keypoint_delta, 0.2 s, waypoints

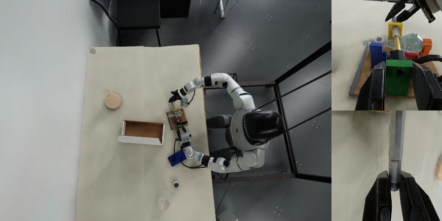R 30 1112 350, -70 63 -35, -61 -77 -17, 10. L 85 1105 184, -28 10 96, 96 -1 28, 24. Camera 1143, 0 97 25, 100 0 0

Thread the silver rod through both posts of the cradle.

R504500487496493499507508503 L501500500487500496510500503
